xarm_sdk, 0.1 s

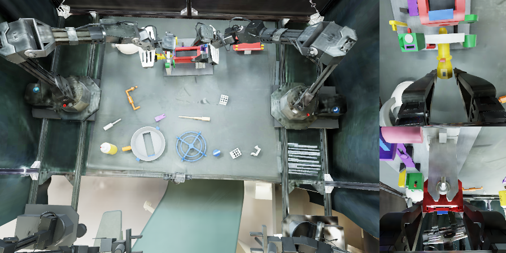R 186 -27 107, -8 82 -56, -100 -10 1, 52. L 175 133 92, 15 -19 -97, -99 -7 -13, 27. Camera -291 -28 1016, 18 0 -98, 4 -100 0
right.set_servo_cartesian([185.9, -26.6, 107.1, 179.5, 56.0, -85.0])
right.set_gripper_position(689)
left.set_servo_cartesian([175.2, 133.3, 91.9, -172.2, -11.4, -87.4])
left.set_gripper_position(354)

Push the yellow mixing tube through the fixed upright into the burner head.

right.set_servo_cartesian([185.9, -26.5, 107.2, 179.4, 56.0, -85.0])
right.set_gripper_position(141)
left.set_servo_cartesian([175.4, 126.1, 92.4, -172.3, -11.8, -87.4])
left.set_gripper_position(0)
